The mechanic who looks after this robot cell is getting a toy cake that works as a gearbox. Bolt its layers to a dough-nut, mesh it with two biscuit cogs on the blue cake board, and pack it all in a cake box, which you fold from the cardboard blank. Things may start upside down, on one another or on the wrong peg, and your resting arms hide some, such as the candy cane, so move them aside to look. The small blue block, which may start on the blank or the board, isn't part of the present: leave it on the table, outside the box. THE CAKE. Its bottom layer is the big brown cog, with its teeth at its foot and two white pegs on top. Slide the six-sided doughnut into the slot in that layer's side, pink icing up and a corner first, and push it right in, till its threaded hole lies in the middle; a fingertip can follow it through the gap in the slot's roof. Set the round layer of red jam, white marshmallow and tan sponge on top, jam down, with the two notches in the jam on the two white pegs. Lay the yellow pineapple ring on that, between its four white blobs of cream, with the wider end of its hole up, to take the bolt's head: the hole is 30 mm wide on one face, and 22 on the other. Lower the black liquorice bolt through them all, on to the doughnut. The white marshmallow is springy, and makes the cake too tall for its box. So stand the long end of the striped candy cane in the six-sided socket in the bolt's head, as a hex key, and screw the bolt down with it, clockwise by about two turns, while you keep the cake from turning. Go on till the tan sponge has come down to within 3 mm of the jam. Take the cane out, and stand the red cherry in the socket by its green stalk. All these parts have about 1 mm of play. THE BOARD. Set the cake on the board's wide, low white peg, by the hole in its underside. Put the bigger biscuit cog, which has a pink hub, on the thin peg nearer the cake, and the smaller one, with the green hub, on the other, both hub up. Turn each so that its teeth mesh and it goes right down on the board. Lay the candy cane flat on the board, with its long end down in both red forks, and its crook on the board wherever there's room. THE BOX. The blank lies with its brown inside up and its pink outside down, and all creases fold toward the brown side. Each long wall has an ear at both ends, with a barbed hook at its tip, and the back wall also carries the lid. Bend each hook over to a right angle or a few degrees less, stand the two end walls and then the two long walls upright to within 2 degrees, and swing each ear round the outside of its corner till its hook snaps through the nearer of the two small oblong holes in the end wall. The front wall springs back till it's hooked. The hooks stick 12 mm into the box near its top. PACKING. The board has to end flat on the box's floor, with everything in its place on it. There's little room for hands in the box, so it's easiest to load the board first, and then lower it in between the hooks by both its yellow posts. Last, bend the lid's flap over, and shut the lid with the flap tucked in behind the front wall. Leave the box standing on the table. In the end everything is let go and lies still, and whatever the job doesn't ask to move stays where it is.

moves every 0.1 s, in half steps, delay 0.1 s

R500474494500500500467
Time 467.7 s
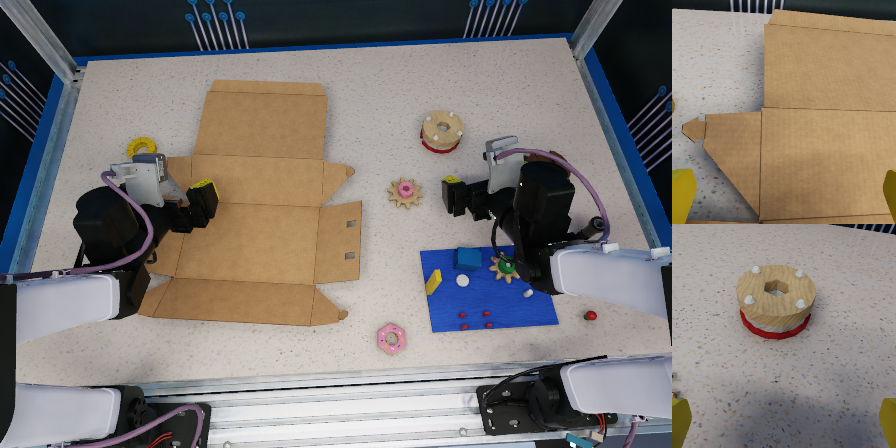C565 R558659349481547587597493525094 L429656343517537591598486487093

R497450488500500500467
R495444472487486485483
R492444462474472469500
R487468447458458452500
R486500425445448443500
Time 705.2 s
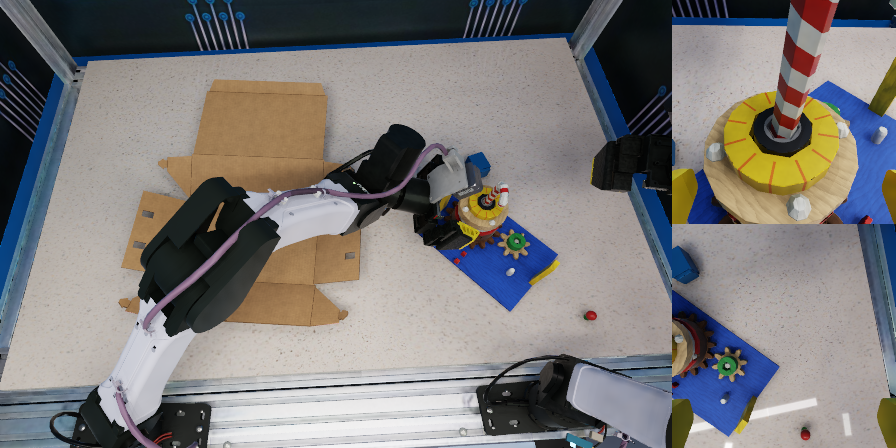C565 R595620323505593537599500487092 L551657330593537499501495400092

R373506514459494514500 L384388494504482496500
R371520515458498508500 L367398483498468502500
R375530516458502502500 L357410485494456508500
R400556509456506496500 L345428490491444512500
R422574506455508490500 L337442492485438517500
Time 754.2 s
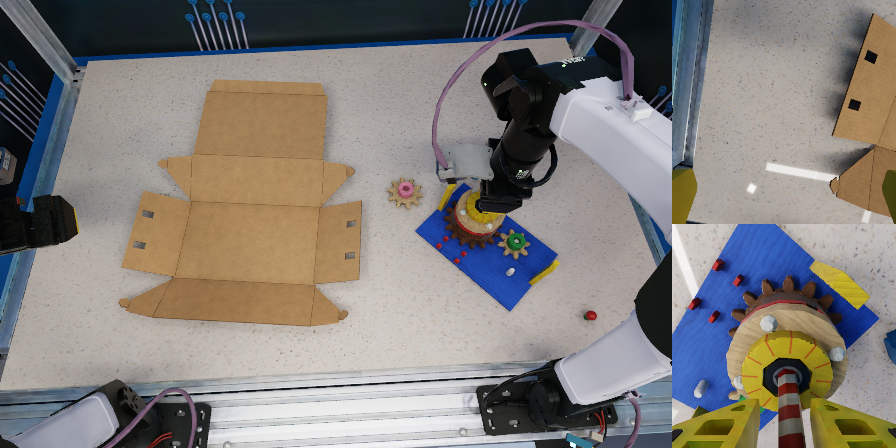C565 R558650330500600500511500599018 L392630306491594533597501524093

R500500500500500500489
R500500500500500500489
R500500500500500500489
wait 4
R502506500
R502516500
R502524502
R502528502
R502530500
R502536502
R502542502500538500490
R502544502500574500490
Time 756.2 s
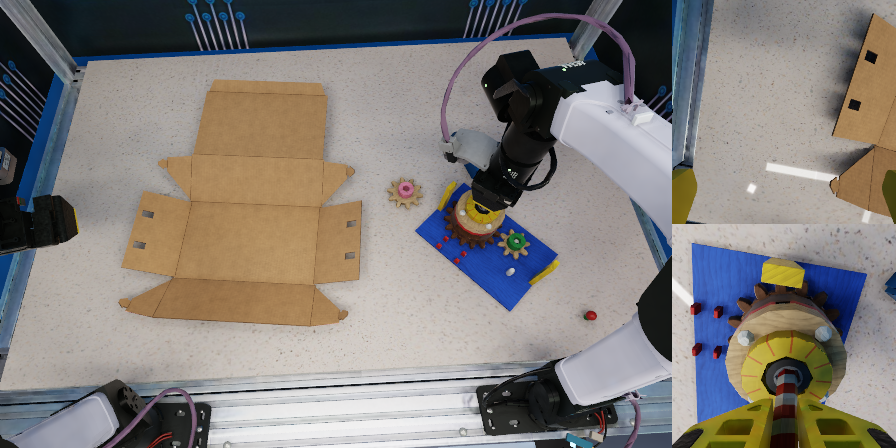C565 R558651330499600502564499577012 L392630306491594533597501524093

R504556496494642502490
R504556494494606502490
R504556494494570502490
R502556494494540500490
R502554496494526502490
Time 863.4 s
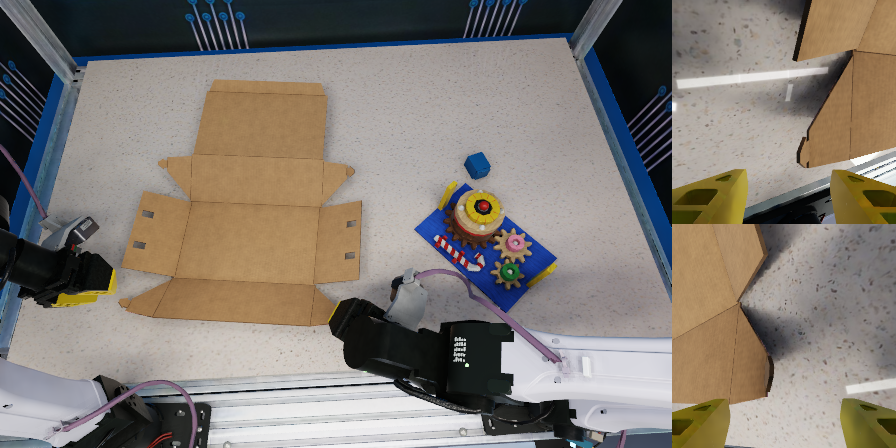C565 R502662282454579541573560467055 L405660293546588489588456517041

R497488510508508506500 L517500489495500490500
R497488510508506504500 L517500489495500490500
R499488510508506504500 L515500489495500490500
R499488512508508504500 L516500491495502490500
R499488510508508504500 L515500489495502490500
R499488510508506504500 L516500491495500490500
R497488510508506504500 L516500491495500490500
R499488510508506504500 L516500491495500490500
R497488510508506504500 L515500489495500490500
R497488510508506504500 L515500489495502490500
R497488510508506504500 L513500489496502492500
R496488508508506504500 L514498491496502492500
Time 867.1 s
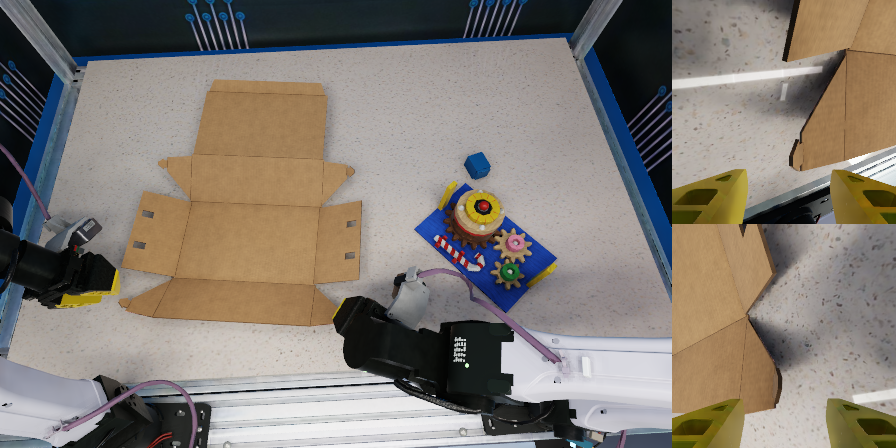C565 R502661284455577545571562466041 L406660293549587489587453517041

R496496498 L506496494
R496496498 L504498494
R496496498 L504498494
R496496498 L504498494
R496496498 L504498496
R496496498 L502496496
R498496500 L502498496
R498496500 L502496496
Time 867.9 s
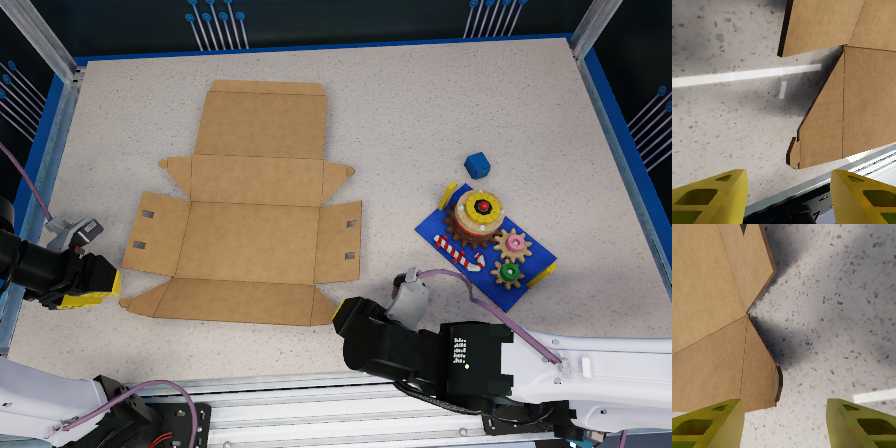C565 R502661284454576545571562467041 L407660292549586488586453517041

R498496500 L502496496
R498496500 L502498496
R498496500 L502498496
R498496500 L502498496
R498496502 L502498496
R498496500 L502498496
R498496500 L502498496
R498496500 L502498496
R498496500
hold
R498496502
R494500506498500500500 L508506500494500500500
R492504508 L514510501492500500500
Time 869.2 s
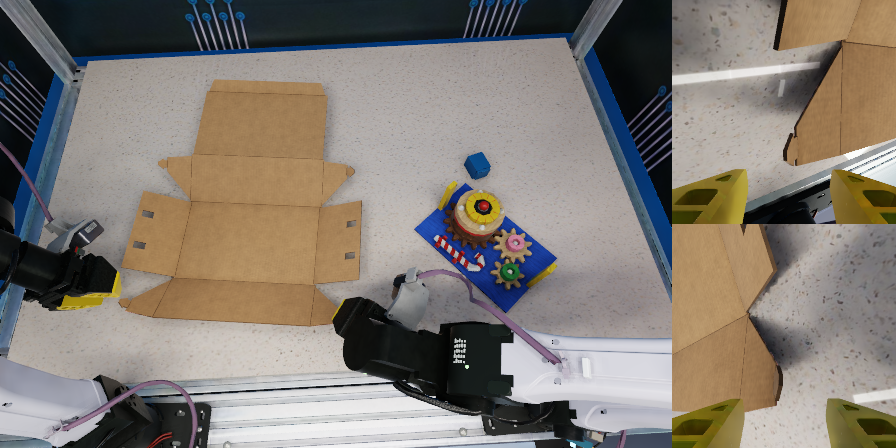C565 R502661284454576545571562467041 L407660292550586488586452517041

R489506513496500500500 L518514501488500499500
R489508511 L512516499490496501500
R489508513494498500500 L508518500494494502500
R487506511492496500500 L506518500496494504500
R486508509492494500500 L504520504500494504500
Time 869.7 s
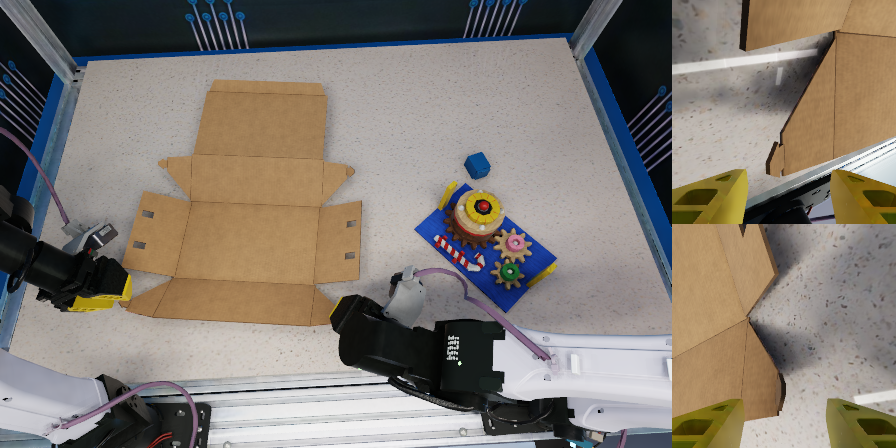C565 R501662285455577546571562465041 L411662290552583481585451517041

R486506507494494500500 L499518510502494506500
R490506503494494500500 L493516514504494508500
R492504502496494500500 L491512518506494508500
R494502502496496500500 L491512516506494508500
R494502502496496500500 L491512516506494508500
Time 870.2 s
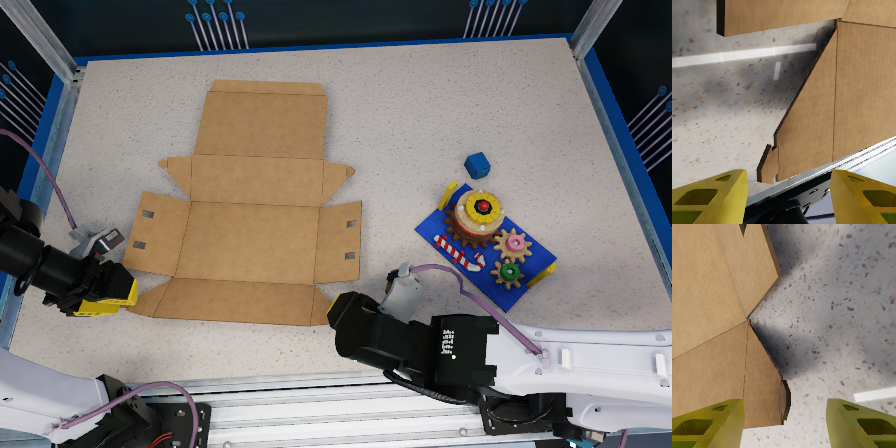C565 R500663286455577544571561465041 L412663289552583479585451518041

R494502502496496500500 L491510516506494508500
R494502502496496500500 L489510517506494508500
R496504502496496500500 L489508517506494508500
R496504502496496500500 L489508517506494508500
R496502500 L489508517506494508500
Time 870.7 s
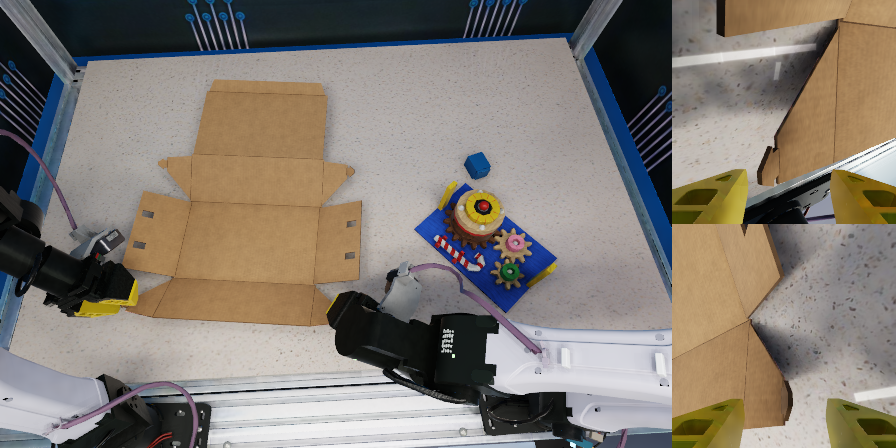C565 R500663286455578544571561465041 L413663289552583479585451518041

R496502500 L489508517506494508500
R496502500 L489508517506494508500
R496502500 L491508514506494506500
R496502500 L493504510504496504500
R498504500 L496502506
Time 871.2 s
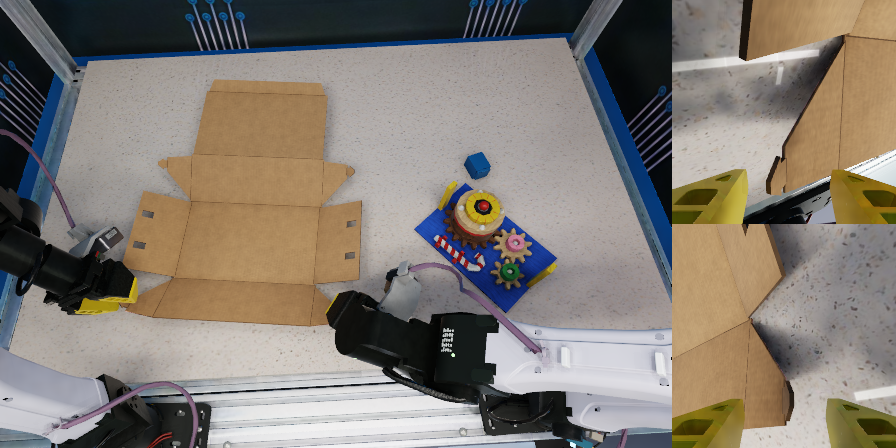C565 R500663286454578544571561465041 L412664291551584482586452519041

R498504500 L498500504
L498500504
hold
hold
hold
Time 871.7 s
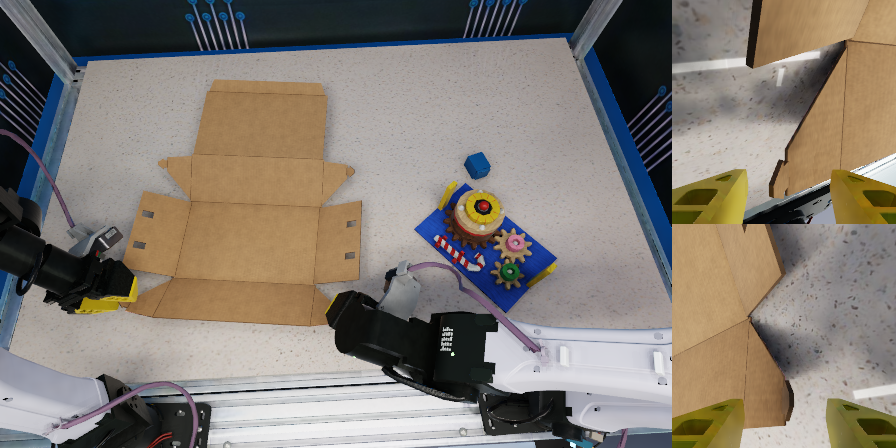C565 R499663286454578543571561465041 L411664291550585482586453519041

hold
hold
hold
R500500500500500500460 L498498502502500500460
R500500500500500500460 L498498502502500500460
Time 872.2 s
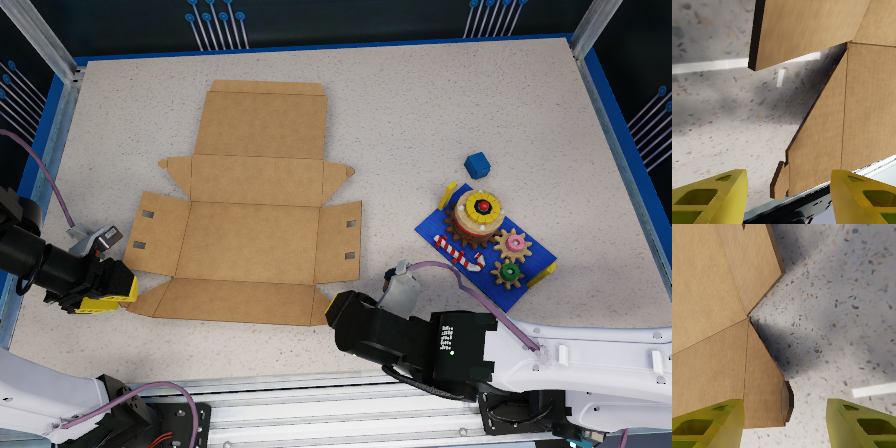C565 R499663286454578542571561465029 L411664291550585482586453519029

R500500502500500500482 L498498500500500500483
L500498500
hold
hold
R506500498497492480499 L494498502503508522498
R512504495496484460499 L490498503506518544498
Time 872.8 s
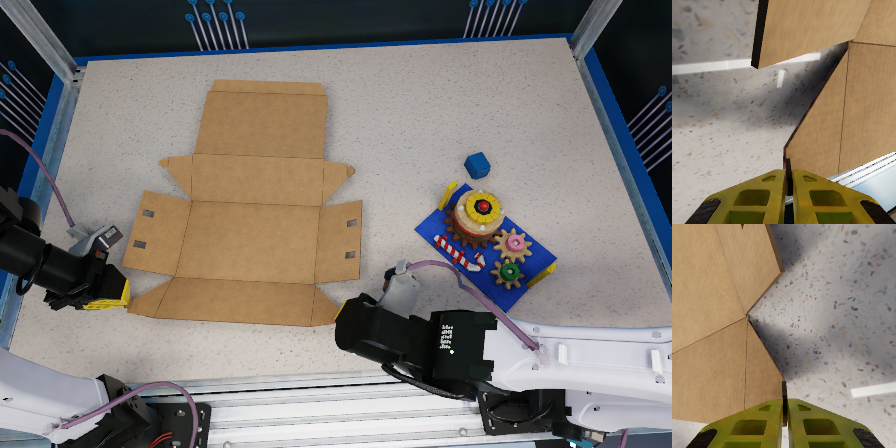C565 R499663286454579542572560465002 L411665291550585482586453519003

R520502495495478442499 L484496505507526566498
R532504492493474434499 L478492505506528574498
R534504494493474432499 L480490503504524572498
R534504494493472432499 L482490501504524570498
R536504494495472432499 L482488499504524570498
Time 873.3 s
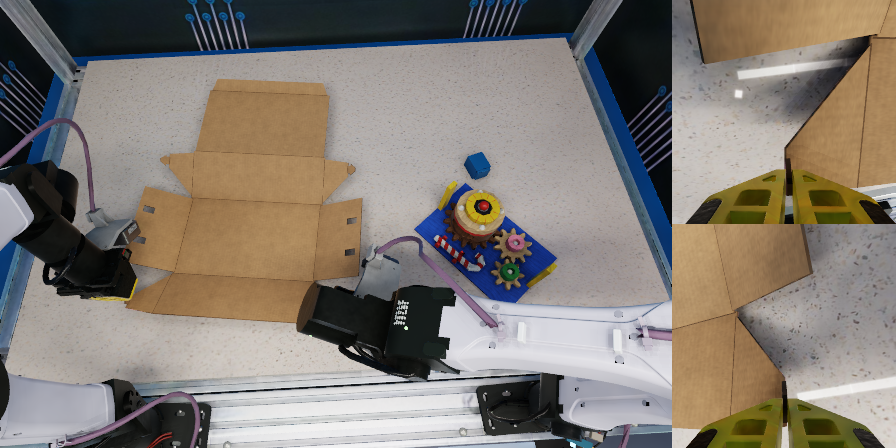C565 R498661287472589537589538474002 L412664293518596480598482502003

R536500494495470432499 L484484497504524570498
R536498496497470432499 L484484497506524570498
R536496498496468430499 L484482497506526570498
R534494498499468432499 L494486498507524562498
R532494498501470432499 L504490502509524554498
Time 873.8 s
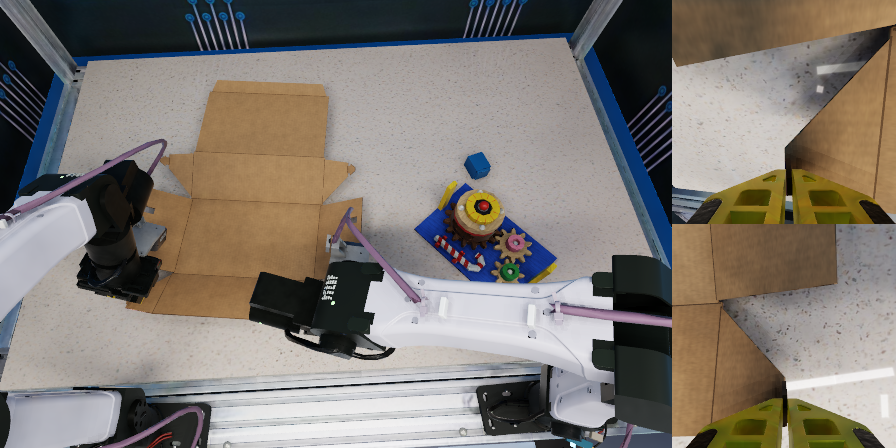C565 R497660288502595530600501491002 L413663292471594482595525481003

R530492498501470432499 L502492502508516536498
R528490499501470432499 L496494502505508522499
R508496496499470442499 L492494502503502512499
R492502494498472452499 L494496500500504508499
R497504490498480466499 L496498500500504506499
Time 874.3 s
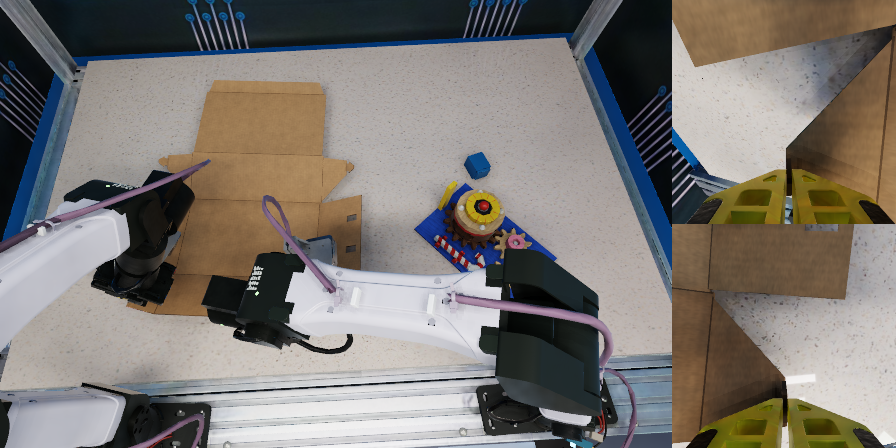C565 R496660290528591531594468509002 L414662293454588488588542476002

R505502490499486476499 L498498500498504506499
R511500487499492486499 L498498500498504504499
R509500490499492488499 L498498500498504504499
R509502490499492490498 L498498500498504504499
R509502488499492490499 L498498500498504504499
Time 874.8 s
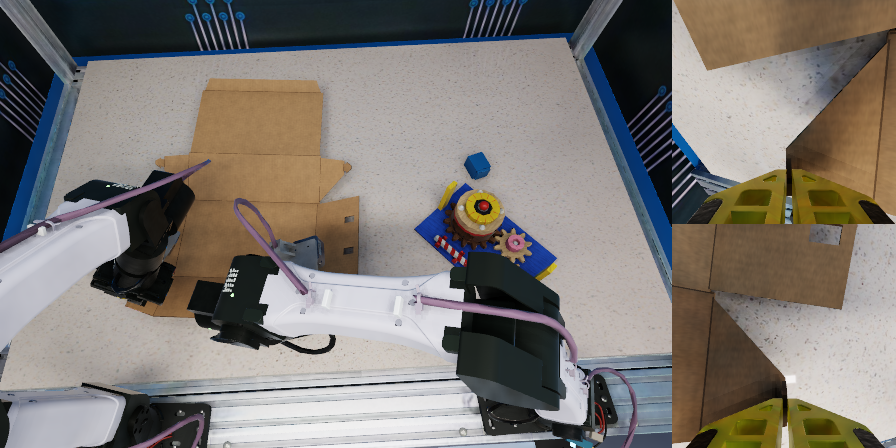C565 R495660290533589532591461513002 L414662293454588488587543476002

R509502488499492490498
R509502488499492490499
R509502490499492490499
R509502488499492490499
R509502490499494490498
R509502490499494490499
R509502490499494490499
R509502490499494490499
R509502490499494490499
R509502490499494490498
R509500490499494490499
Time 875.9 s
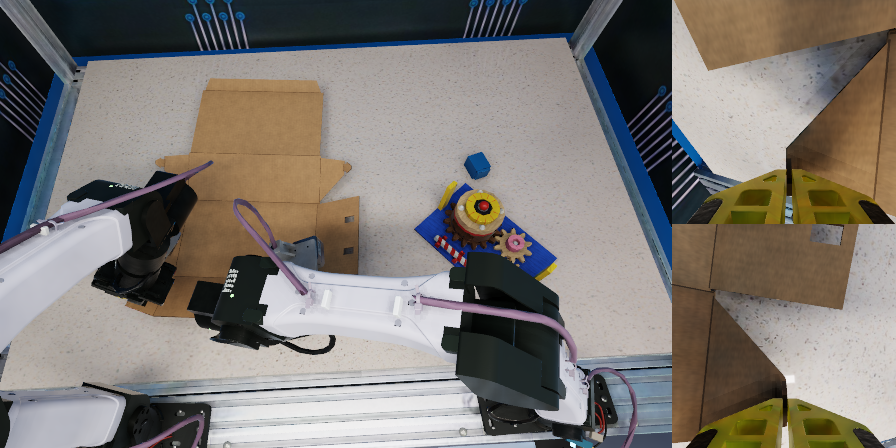C565 R495660290534589532591460514002 L414662293453587489587544475002

R508498492500496492499
R508496496502498494498
R508494498
R508494498
R506494498
R508494500
R506494500
R506494500
R506494500
R506492502502500498540 L500500500500500500540
R506492502502500498540 L500500500500500500540
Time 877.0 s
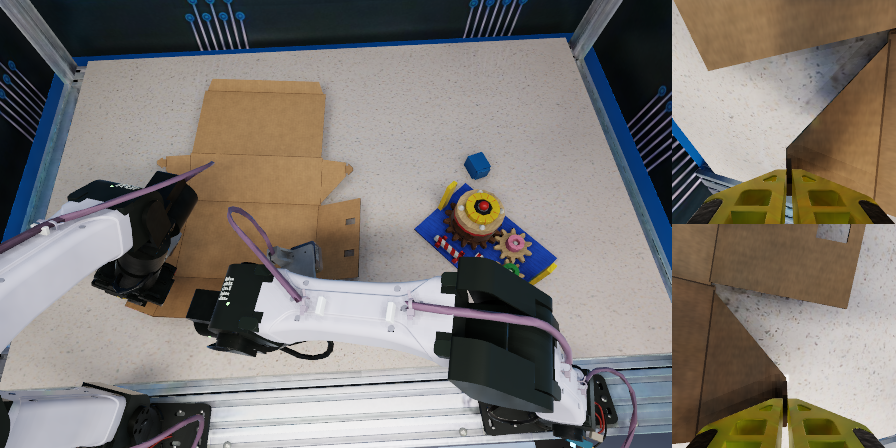C565 R495661288535588532589458516009 L414662293453587488586543474009

R504482498502500496530 L508476510502498500530
R500470496502502498506 L515452519502498500506
R500460494 L506450540497488472500
R507458490502504492500 L493460550487478447500
R520472493499506488500 L475478555478472425500
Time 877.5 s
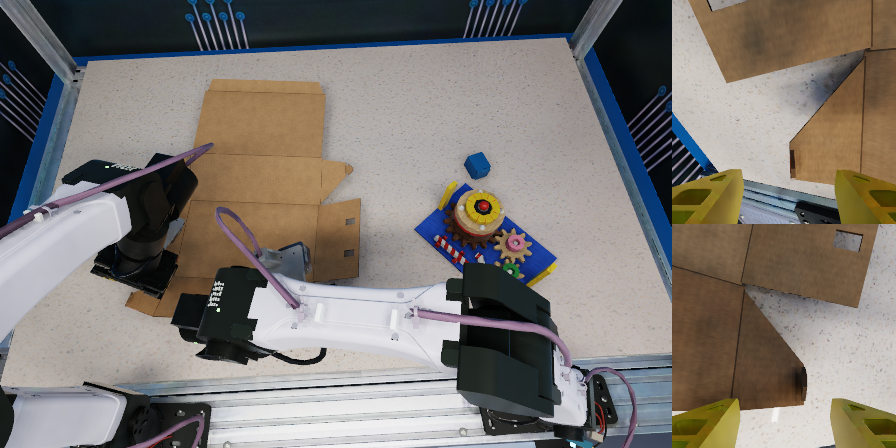C565 R490657287530589534591462519045 L416656298459590487589537475045

R528484497499508486500 L475488561474476413500
R534494500499510486500 L483498567491482406500
R530496502499510488500 L492502571511484403500
R526496503501510490500 L495504566527482403500
R524496503501510490500 L500504574539480404500
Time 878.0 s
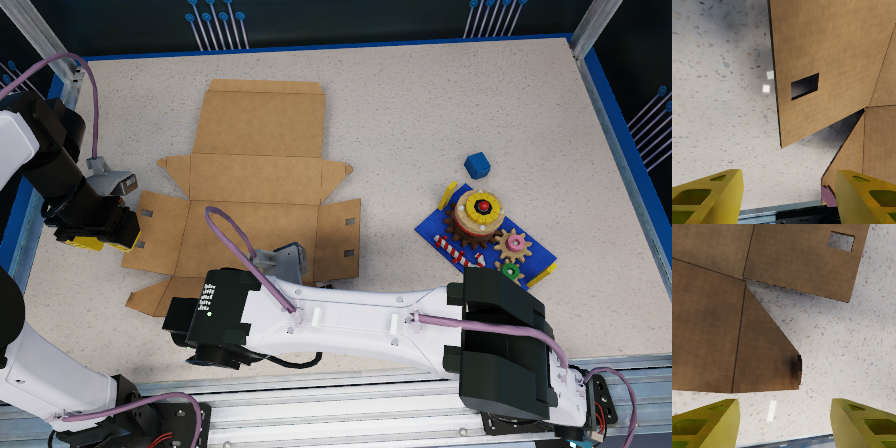C565 R490655286531589534590461520045 L406656311506597476599492492045

R524496503502510492500 L507506568536484422500
R522496503502510492500 L513504561533488438500
R524496503502508492500 L519502549526494461500
R524496505502508492500 L520502539521496477500
R524496503502508492500 L517506529515496487500
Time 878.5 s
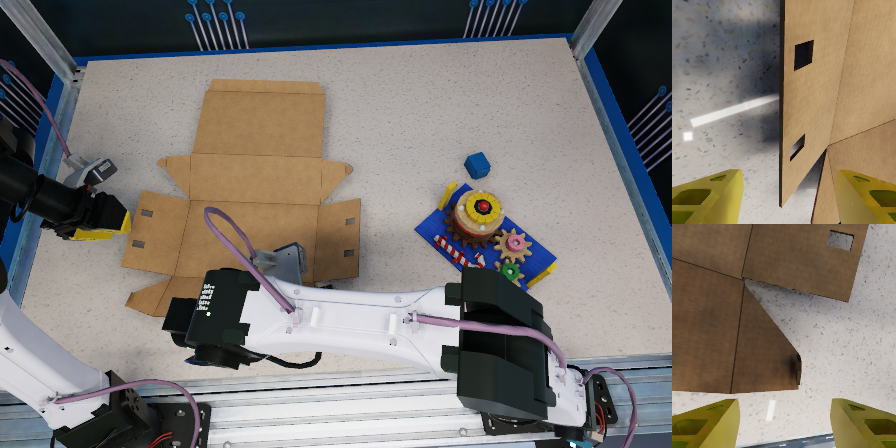C565 R490655286532588534589460520045 L405660320550586492586450499045

R524496503502508492500 L513512525512496493500
R524496505502508492500 L509512520510494495500
R524496505502508492500 L507512516508494496500
R524496503502508492500 L507510514506496496500
R524496503502508492500 L507506514506496496500
